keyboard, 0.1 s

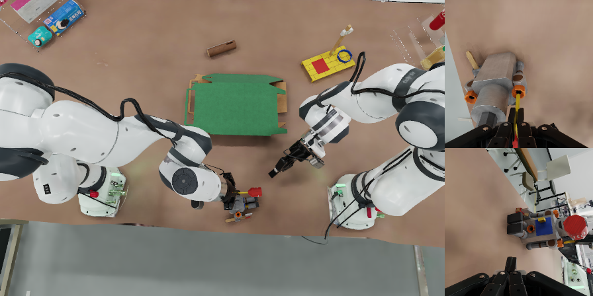R 214 1051 179, -70 42 -57, -47 -88 -7, 0. L 59 970 94, 42 91 1, -3 1 100, 6. Camera 1114, 1 96 26, 100 -1 0

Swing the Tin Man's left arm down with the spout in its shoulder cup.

L> r1 x5
